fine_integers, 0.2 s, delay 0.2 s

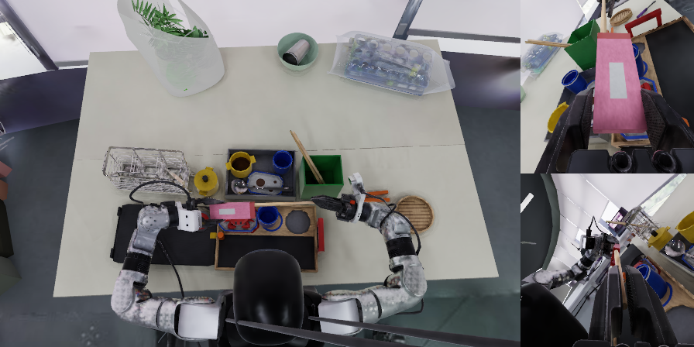R 270 -129 167, 23 97 9, 62 -8 -78, 4. L 258 109 139, 19 -93 -30, -88 -3 -47, 40. Camera -26 20 1103, 37 -1 -93, -3 -100 0
27018,-12903,16676,-14893,-3335,-7350,437,25849,10885,13944,12995,-17815,14647,3970

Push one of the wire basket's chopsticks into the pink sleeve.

26924,-11248,16436,-14835,-3320,-7266,0,25800,10753,14156,12844,-17842,14743,0
